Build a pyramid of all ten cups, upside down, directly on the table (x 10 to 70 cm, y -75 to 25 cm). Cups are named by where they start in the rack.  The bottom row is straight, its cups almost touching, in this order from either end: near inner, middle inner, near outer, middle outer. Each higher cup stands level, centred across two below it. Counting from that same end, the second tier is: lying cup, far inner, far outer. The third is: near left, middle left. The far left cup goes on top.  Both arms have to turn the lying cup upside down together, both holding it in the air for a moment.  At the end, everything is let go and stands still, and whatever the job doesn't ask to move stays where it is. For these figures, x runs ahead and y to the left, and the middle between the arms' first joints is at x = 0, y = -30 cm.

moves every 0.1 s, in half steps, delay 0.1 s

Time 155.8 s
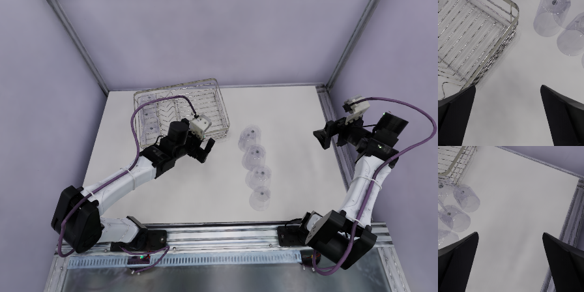C559 R586665371458534584589500545090 L476692375548555568576513436089

L463484518496524505500
L466494517493528508500
L448502526491528510500
L458498521493522508500
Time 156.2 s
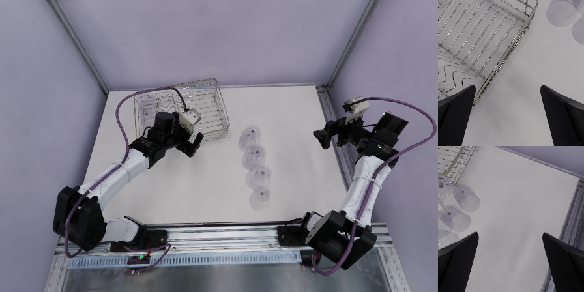C559 R586665371458534584589500545090 L467691381549559564572514432089

L462498516494524506500
L464498514493528508500
L448500526491528508500
L456498520494522506500
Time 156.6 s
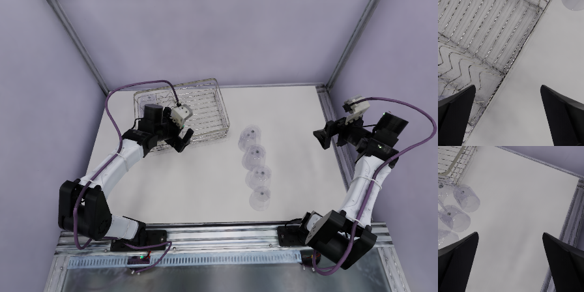C559 R586665371458534584589500545090 L457693386548565559568515428089

L459502517492524506500
L462502514492526506500
L450500527491526508500
L459500519494520505500
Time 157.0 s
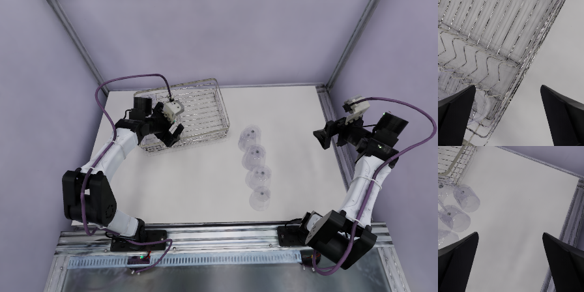C559 R586665371458534584589500545090 L447695392547570554563516424089

L463502512493522504500
L470502508491524503500
L464498516493522504500
L464500516493520502500
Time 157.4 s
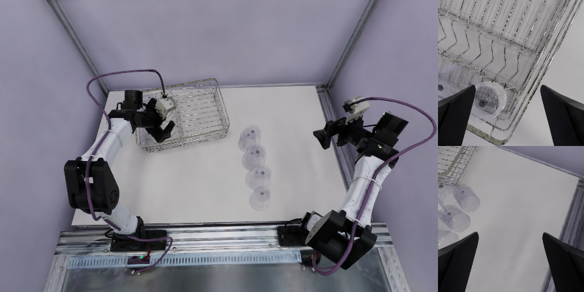C559 R586665371458534584589500545090 L439696397545574550559517421089

L481500501494518500500
L490496497494518498500
L497494497495516496500
L496492501495514494500
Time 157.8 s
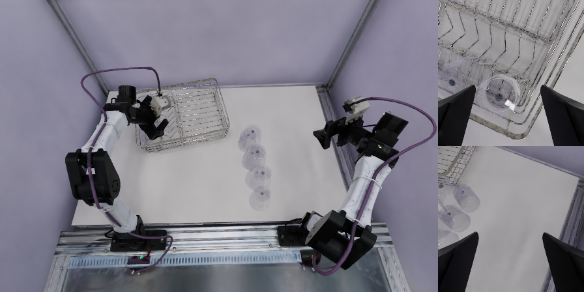C559 R586665371458534584589500545090 L433698399544577546555517418089

L496492501495512494500
L499494498495512494500
L501492498496512493500
L501492498498510493500
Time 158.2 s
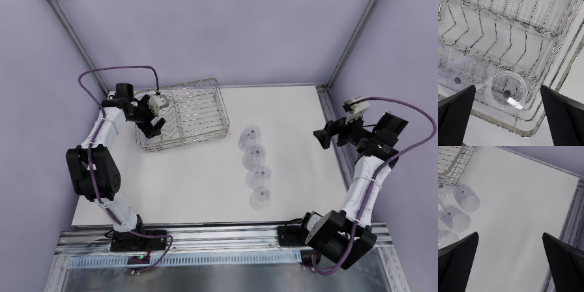C559 R586665371458534584589500545090 L430699400543579543553517417089

L502490499498510493500
L507490496499508491500
L514488494499508491500
L515488492499508491500
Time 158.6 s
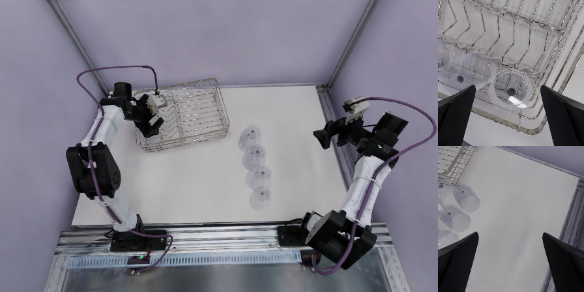C559 R586665371458534584589500545090 L429699401543580542552517416089

L515486492499508491500
L514486494499508489500
L514488496499506491500
L510494495500504494500
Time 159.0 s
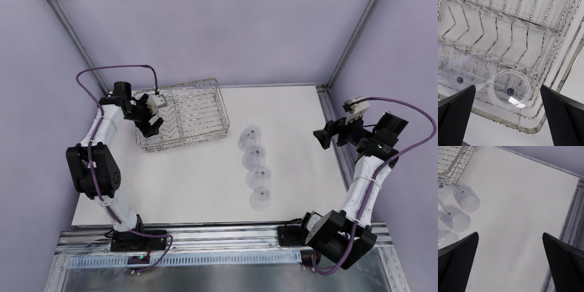C559 R586665371458534584589500545090 L430698400546579541550516415089

L507500496
L505502497
hold
hold
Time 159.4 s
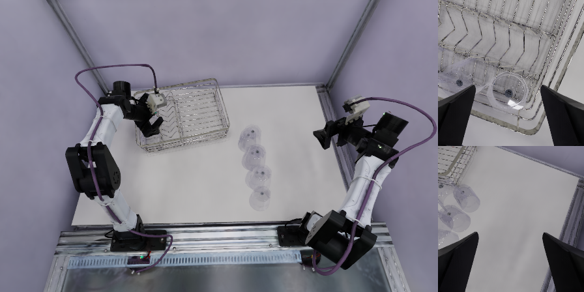C559 R586665371458534584589500545090 L431697400548578541550514414089

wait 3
L492518498500500500495
L487530496501500498495
L480538496
L481528501
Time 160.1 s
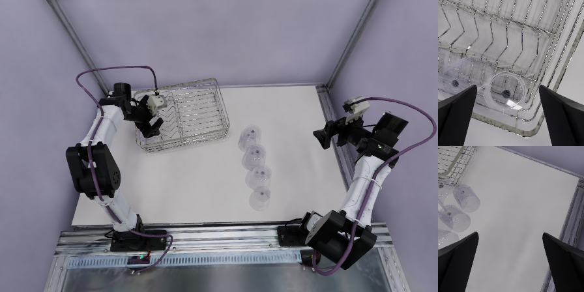C559 R586665371458534584589500545090 L430701399548578539550512414085

L485518508506500500500
L491516510507500498500
L492520506
L490522505
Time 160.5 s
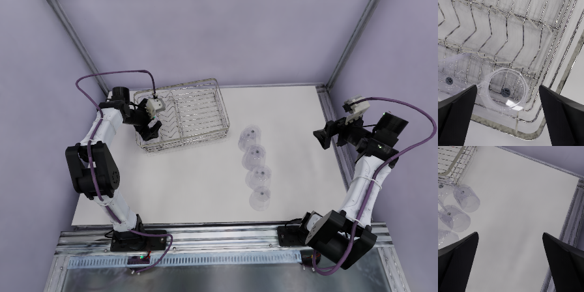C559 R586665371458534584589500545090 L428704399548578540550513414085

L489520507
L489520507
L492518506
L493516504
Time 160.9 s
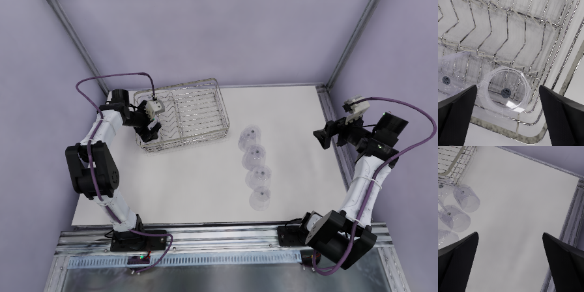C559 R586665371458534584589500545090 L427706399548577541550514415085

L494514505
L494510505
L495510503
L495510503
